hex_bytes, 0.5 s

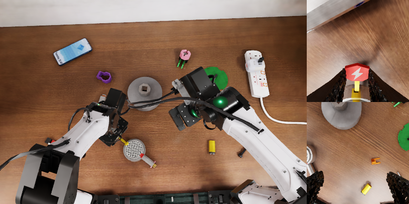R 100 729 250, -19 94 28, 84 0 54, 93. L -148 880 203, 0 100 1, 61 0 79, 35. Camera 906, -1 94 35, 100 1 0

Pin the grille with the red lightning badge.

8008008008008008000227E47EB804800800800C37
